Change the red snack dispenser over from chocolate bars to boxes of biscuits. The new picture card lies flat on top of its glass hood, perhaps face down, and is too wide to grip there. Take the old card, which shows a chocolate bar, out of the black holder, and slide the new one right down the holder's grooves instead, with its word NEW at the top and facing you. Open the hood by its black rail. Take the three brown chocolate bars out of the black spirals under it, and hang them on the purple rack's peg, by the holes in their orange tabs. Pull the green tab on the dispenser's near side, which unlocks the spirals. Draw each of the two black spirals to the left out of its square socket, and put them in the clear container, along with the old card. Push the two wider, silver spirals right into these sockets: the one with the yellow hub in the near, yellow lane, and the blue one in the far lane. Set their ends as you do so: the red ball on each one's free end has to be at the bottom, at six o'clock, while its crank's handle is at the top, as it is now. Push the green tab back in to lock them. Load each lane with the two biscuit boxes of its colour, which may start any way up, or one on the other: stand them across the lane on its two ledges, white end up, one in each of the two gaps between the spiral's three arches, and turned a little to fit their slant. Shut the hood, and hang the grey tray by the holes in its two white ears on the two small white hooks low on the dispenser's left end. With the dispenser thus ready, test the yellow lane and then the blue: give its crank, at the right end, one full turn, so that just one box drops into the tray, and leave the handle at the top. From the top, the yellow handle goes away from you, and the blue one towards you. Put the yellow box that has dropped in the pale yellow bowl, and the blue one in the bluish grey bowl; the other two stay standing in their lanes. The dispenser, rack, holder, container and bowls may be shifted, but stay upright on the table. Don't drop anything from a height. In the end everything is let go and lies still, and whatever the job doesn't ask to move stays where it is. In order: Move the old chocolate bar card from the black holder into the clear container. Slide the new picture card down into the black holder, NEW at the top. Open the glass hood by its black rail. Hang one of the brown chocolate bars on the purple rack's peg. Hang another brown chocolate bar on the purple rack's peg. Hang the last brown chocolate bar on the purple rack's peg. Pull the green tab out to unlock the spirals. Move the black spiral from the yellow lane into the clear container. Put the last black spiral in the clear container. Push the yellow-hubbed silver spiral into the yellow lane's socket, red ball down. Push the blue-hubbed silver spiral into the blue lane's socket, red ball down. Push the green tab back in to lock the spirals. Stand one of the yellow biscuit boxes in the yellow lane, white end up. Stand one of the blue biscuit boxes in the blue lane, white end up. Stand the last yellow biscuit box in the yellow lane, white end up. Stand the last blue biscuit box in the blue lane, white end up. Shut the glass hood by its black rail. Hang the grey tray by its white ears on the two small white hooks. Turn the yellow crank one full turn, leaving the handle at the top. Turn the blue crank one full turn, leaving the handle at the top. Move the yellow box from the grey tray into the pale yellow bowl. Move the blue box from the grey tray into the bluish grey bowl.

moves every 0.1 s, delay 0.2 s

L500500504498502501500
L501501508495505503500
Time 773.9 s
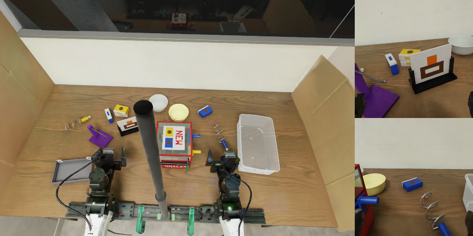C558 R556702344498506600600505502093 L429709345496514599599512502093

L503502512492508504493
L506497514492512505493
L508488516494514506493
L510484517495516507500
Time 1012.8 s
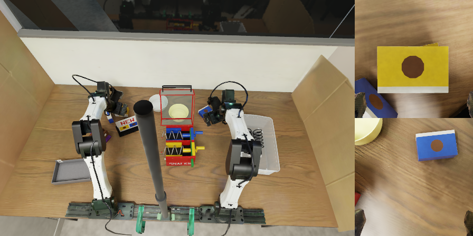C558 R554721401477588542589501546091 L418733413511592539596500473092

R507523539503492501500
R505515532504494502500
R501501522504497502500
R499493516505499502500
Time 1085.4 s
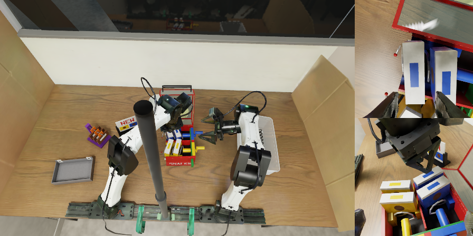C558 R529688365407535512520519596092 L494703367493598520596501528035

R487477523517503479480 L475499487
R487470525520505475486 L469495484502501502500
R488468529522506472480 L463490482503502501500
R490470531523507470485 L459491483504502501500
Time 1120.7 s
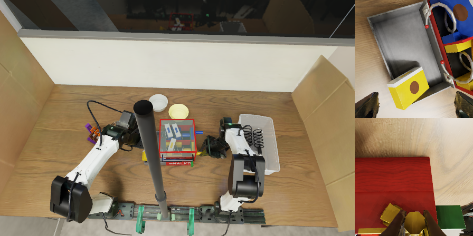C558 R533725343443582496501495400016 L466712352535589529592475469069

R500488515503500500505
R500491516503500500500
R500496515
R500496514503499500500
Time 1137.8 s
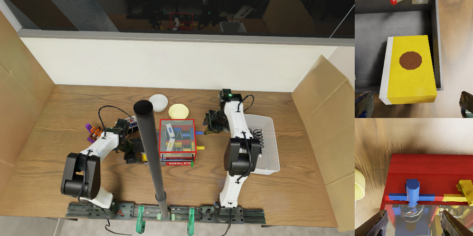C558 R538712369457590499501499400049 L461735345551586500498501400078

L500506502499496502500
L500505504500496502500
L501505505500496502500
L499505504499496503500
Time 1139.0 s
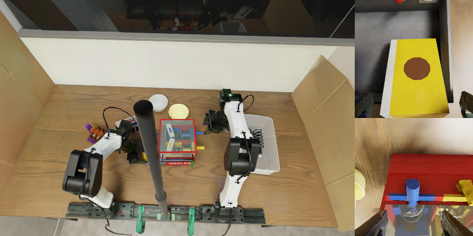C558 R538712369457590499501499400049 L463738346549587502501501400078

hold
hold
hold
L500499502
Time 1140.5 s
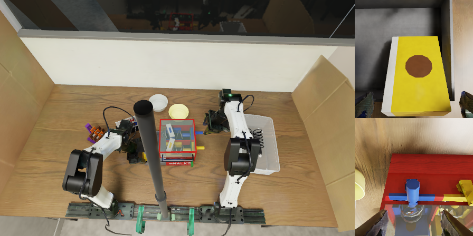C558 R538712369457590499501499400049 L462738347548588502502501400078

L500500500501500500460
L500500500501500500460
L500500500500500500460
L500500500500500500460
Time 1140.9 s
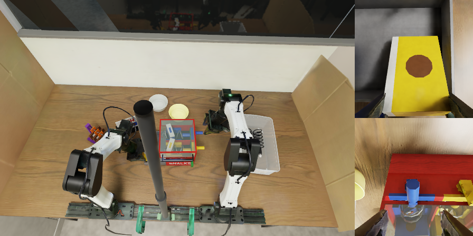C558 R538712369457590499501499400049 L462738347548588502502501400050

R498493501503498501500
R497485502506497502500
R493470504513495504500 L500495502501500496490
R488455506520493506500 L501491503501500492490
R479439509530491509507 L503483506501500488490
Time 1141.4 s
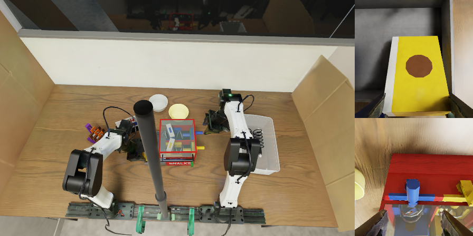C558 R538711369456590500503501400049 L462738347549587502502501400050

R471429511537488511507 L504476509501501485490
R462434506539486513508 L501471511502501486490
R453445501538484513505 L498471513503502489490
R450456497535484513505 L495470512501501491490
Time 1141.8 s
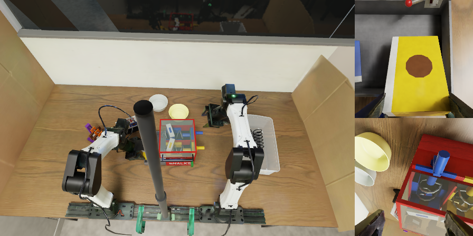C558 R533695376450582527509536407058 L461733349556583502504500400050

R451459495533484512500 L493468512500501492490
R457462493529486511500 L493461515499499491490
R462463492526487510500 L494455518498497491490
R469470492519490508500 L498451521498496490490
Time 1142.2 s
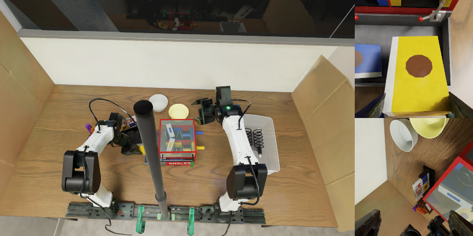C558 R519685381436560548516571432063 L458724352561580501505497400050

R474476493514492506500 L500451522497495489490
R477485495508495504500 L505454522496494488490
R478491498505496503500 L508457523495493488490
R484493497502498502500 L515459525492492487490
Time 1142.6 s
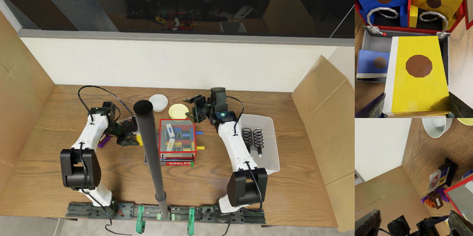C558 R511680383430548552518583447063 L457708358566575501509493401050

R491496498 L520459527490490486490
R495497499 L531462532488488483490
R496497499 L542463534485487482490
R496497499 L553467536481485479490
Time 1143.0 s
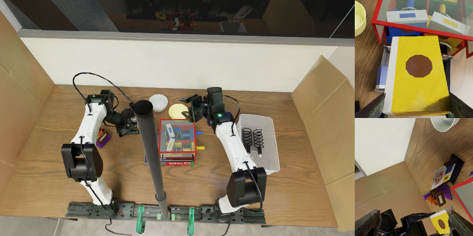C558 R508679383428547552518584449063 L461696367572569503517486402050

R496497499 L558471539479484478490
R496497499 L553476535477484479490
R498496499 L547480530475485480490
R499497500 L534484522477487483490
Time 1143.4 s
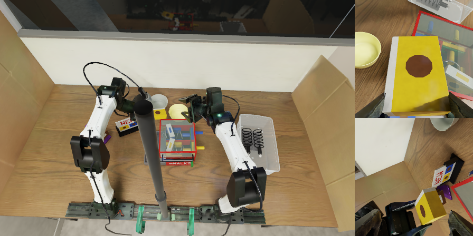C558 R507679383428547552517584448063 L479688381582557506525474407050

R500497500 L525487515479490486490
R500497499 L515491507483494490490
R500497499 L509493502489497493490
R500497499 L506494500493499495490
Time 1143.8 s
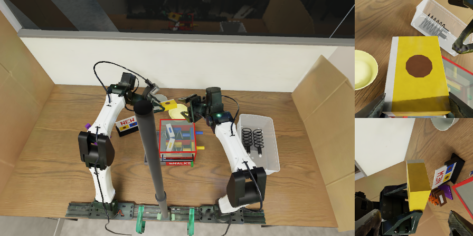C558 R507679383428547552517584448063 L487686387587548508532456416050

R500497499 L505495500496500496490
R500497499 L505495499498501496490
R500498499 L505495499498502496490
R500498499 L505496499499502497490
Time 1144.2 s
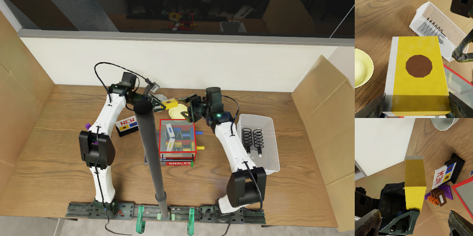C558 R507679383428547552517584448063 L488685387588547508533451419050

R500498499 L503498500
R500498499
R500498499
R500498499
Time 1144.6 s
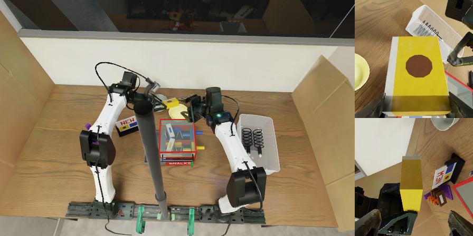C558 R507679383428546552517584448063 L489684387589544506530450419050

R500498500
R500498500
R495499502501499501500
R490501504
R486505506
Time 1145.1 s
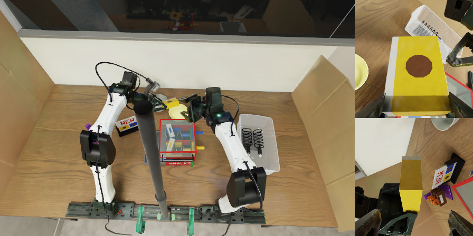C558 R506679383428546552517585449063 L489684387589544506530449419050

R486511509498499500500
R491513509497500500500
R493515512496500499500
R493513512497501499500
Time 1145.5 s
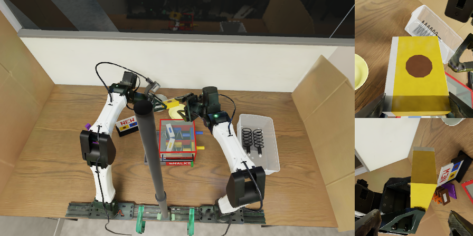C558 R502678383426544551517586452063 L489684387589544506530449419050

R491511512
R493508511
R494507512
R495507513
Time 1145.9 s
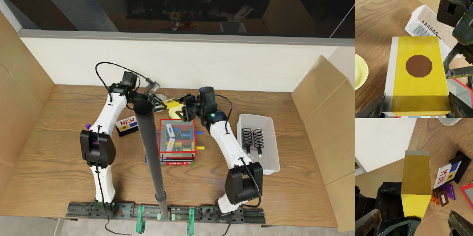C558 R500681384426545551518585451063 L489684387589544506530449419050

R494508513
R494509513
R495507511
R497505510
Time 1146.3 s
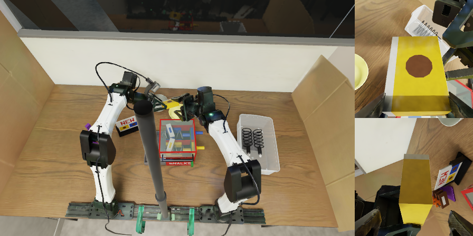C558 R499682386427545551518585451063 L489684387589544506530449419050

R498503509
R498503508
R498504508
R498505508
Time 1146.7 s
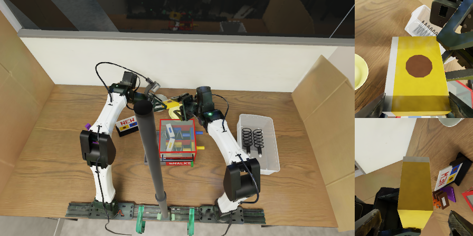C558 R498682387427545551518585451063 L489684387589544506530449419050

R498504506
R499502504
hold
hold
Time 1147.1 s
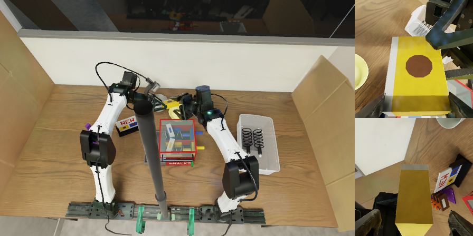C558 R498683388427546551518584450063 L489684387589544506530449419050

hold
hold
R500501500500500501460
R500501500500500501460
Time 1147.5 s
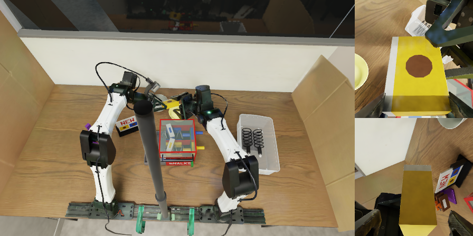C558 R498683389427545551518585450052 L489684387589544506530449419050

R500501499499500501460
R501501499499500500475 L501502499
R500501499500500500476 L501502499
R500501499500500500476 L501502499
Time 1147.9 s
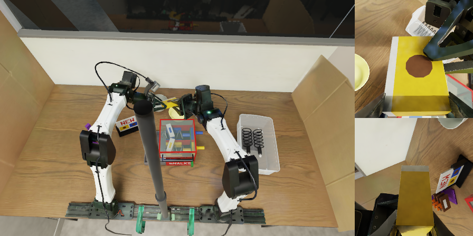C558 R498683389427545551517585450025 L489684387589544506531450419050

R501501499 L501502499
R501502499 L501502499
R500501499 L501502499
R500502499 L501502499
R501501499 L501502499
L501502499
R500501499 L500502499
R500501499 L500502499
L501502499
L501502499
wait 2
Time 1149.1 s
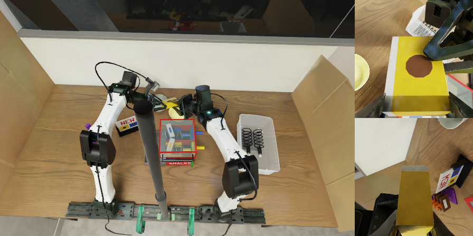C558 R498683389427545551517585449025 L489684387589545506531450419050

hold
hold
L500500499500500500526
L500500499500500500526
L500499500500500500521
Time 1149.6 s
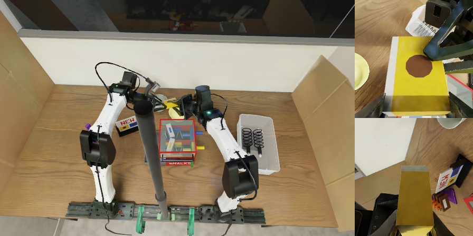C558 R498684389427545551517584449025 L489684387589545506530449419064

L498498501
L497498502
L497498502
L489494501
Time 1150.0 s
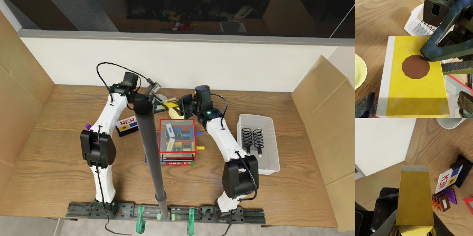C558 R498684389427545551517584449025 L490685387589545505530449419075

L482490499
L473484500
L467478503506500499500
L473484504507498500500
L480492504508497501500
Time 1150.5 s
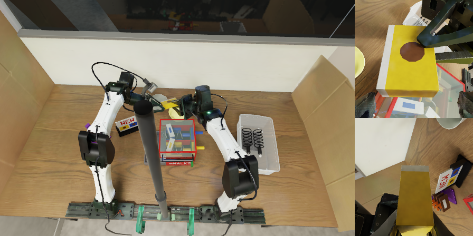C558 R498684389427545551517584449025 L483681384589546504531445423075

R500504506498501499490 L489498499507495502500
R500510512495502497490 L491500494505492503500
R500519525491505494490 L491498490503489504500
R500526538489507492490 L489497489502487505500
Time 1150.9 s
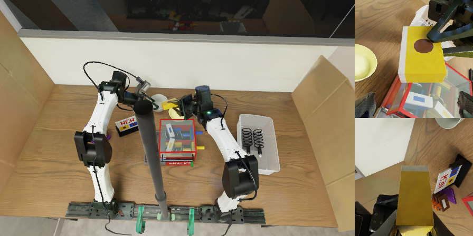C558 R498685388428548550518582446025 L479683386589545511534452419075

R503534543487509490490 L488502489500485505500
R506537543487509490490 L487507491499483506500
R508538541487510490490 L485512491499481506500
R511539539487510490490 L483513491499480507500
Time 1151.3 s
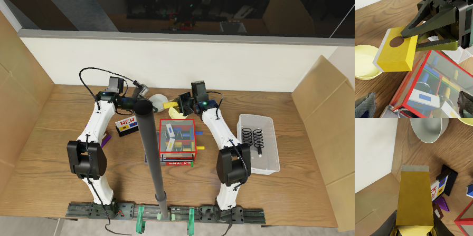C558 R499696398437563545522570432025 L476684384585547523544459420075

R514543536486511489490 L481516490499479507500
R516546533486511489490 L480517492500478507500
R519548530487511489490 L479520492501477507496
R523548527487512489490 L478523492501476507500
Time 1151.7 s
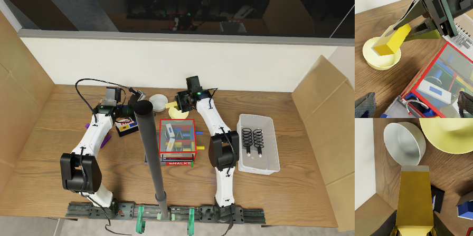C558 R501709406448578536524554419025 L472690381577550540560466427075

R522543523490510491490 L479526492501475508500
R519540519493509494490 L479527492502475508500
R514538513496506496490 L480530493502473508500
R510539510498504498490 L479532493503472508500
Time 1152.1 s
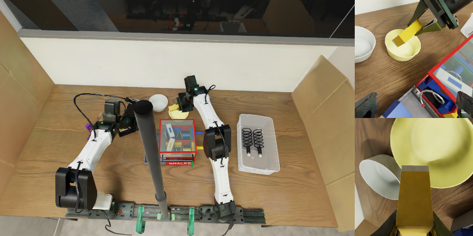C558 R506722410459586529522540411025 L467698377564552556575474439071

R508538507498503499490 L481537492503471508500
R509540500495503498490 L482540492503469508500
R509536500495503498490 L486543492503468509500
R508534501496503499490 L487544493504466509500
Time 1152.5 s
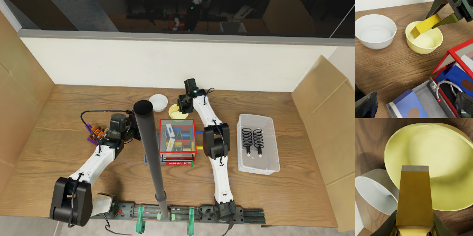C558 R506729412460586531521541411025 L466710374547552571588484454071

R508529500496503499490 L490544494505466509500
R508525499495503499490 L492548494504466509500
R508520500496503499490 L490543497502469508500
R508519501496503499490 L487534501503472506500
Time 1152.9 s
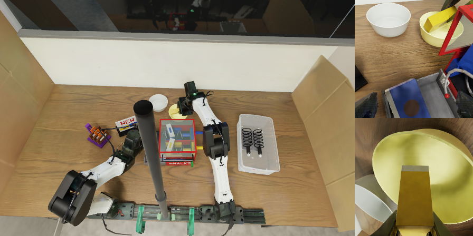C558 R506733412460586530521541411025 L471724370527549583596494473071

R508519501496502499490 L483519510504478504500
R508519501496502499490 L483514515502483503500
R507516501497502499490 L485506512502488501500
R504509501 L491496511503492500500
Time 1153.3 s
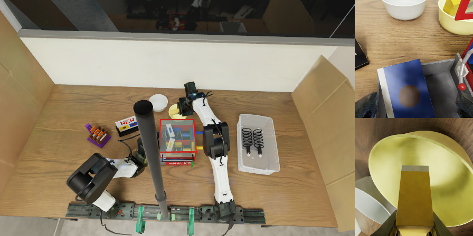C558 R507735412461587529520539410025 L470735370509550586599501489071

R501502501 L494489510504493499500
L494490510504493499500
L494490510504493499500
L494490509504494499500
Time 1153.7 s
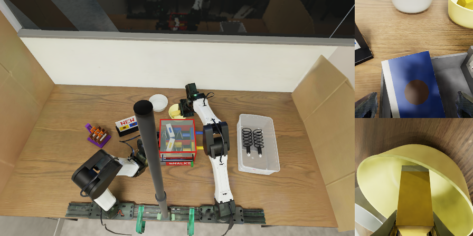C558 R508737412461588528519538409025 L470736371507550586600502491071

L495492507503495499500
L496496504502496499500
L498498503
hold
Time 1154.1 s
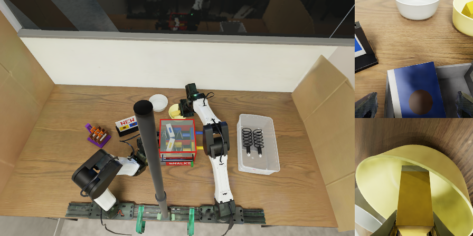C558 R508738412461588528519537409025 L469734373503548588600501495071

hold
hold
hold
R499499500500500500515
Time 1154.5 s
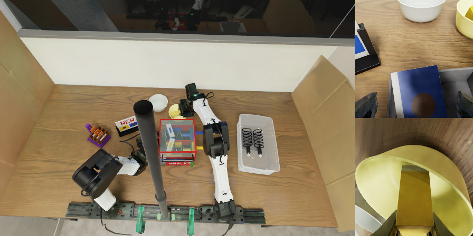C558 R509738412462588528519537409025 L468734373502547588600501497071

R499499500500500500515
R500499501501500500512
R499499501
R500499499
hold
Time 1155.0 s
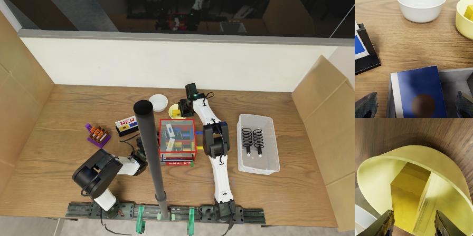C558 R508737413461588529519538410038 L468734373502547588600501497071

L499501504
L498502508499500500500
R503492497 L499505510
R505484496 L501506510498501502500
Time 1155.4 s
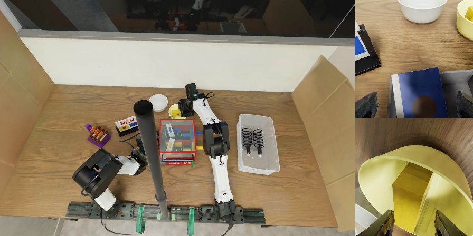C558 R508737413461588529519538410038 L468734375501547588600501498071

R506476494 L502507508498502502500
R507468496 L502506507498502502500
R507462499503500501500 L501505505498503502500
R506461503505500502500 L502504504499503502500
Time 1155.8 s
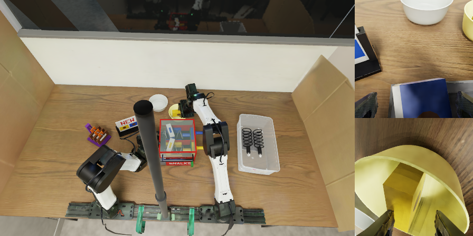C558 R509738410462589524519533408038 L467736378500548588600501500071

R505459505506500502500 L502504503499503503500
R504461503506499502500 L503504502499503503500
R504462503506499502500 L503504502499503503500
R504464503506499502500 L503503503499503502500
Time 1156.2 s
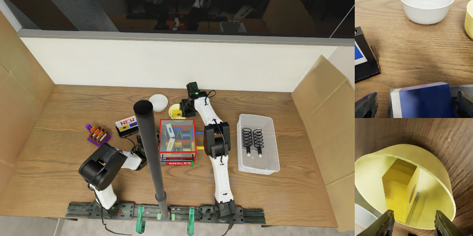C558 R511734409463590524519532407038 L467737380500549587600501499071

R504464503506499501500 L503503503498503502500
R504464502506499501500 L503503503498503502500
R503466502507499502500 L503504501498503502500
R502468503507498502500 L502505499498503503500
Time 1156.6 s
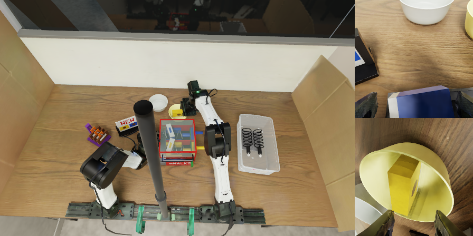C558 R512731409463590524518532407038 L468737381501549587600501499071

R502472502506498502500 L501505498498503503500
R502477502505498501500 L501504498499503503500
R501478502505498501500 L501504498499503502500
R502478502505499501500 L501504497499502502500
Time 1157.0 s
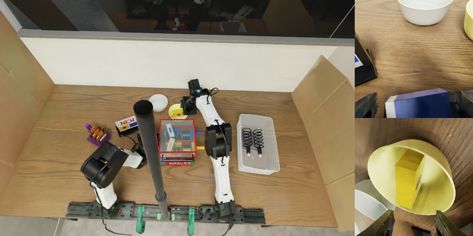C558 R512729409463589525518534408038 L468737381501549587600502498071

R501479502504499501500 L500503497
R501484501503499501500 L500503497
R500492501 L500503497
L500503498
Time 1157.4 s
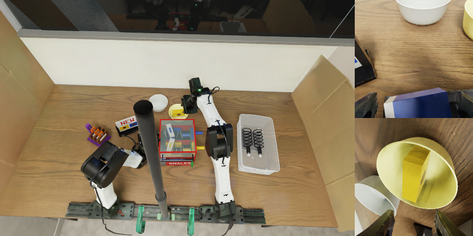C558 R513723410462588529519538409038 L468737381502549587600503497071

R498502499 L500503498
R499502499 L500502498
R499502500 L500502498
R499502500 L500502498
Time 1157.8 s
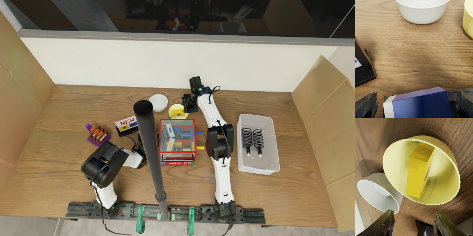C558 R513723410462588529519538410038 L468738381502549587600503496071

R499502500 L499502498
R500503500 L499502498
R500504500 L499501499
R500504500
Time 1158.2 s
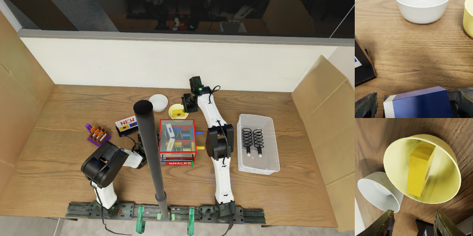C558 R512722410462588529519538410038 L468738381501550587600504496071

R500504500
R500503500 L500500499500500500460
R500503500 L500500499500500500460
R500503500 L499500500499500500460
